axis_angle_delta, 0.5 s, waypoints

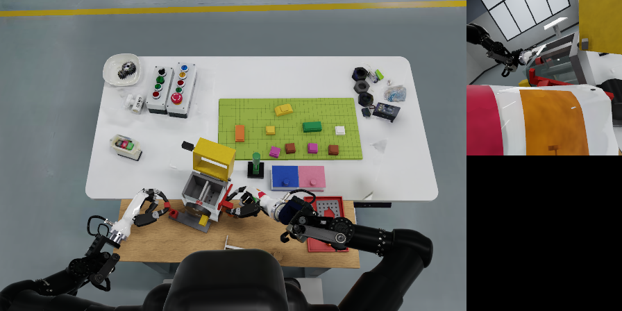R 328 7 167, 0 100 -8, 90 -3 -44, 37, tips -71 109 181, -80 173 201, -69 120 145, -87 120 134, -108 124 127. L 336 190 132, 7 -100 3, 99 7 -8, 15, tips -1 144 169, 5 186 182, 17 144 132, 32 153 122, 53 161 116. Camera 19 -29 1207, 41 2 -91, 2 -100 -2

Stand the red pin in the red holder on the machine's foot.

right position: 0.0 0.1 0.0; gripper: 4.2; thumb: 0.0 0.1 0.0; index: 0.0 -0.1 0.0
left position: 0.2 -0.1 -0.9; rotation: -0.81 0.39 0.43 4.0; gripper: 0.0; thumb: 0.0 -0.1 0.0; index: 0.0 0.0 0.0; ring: 0.0 0.0 0.0
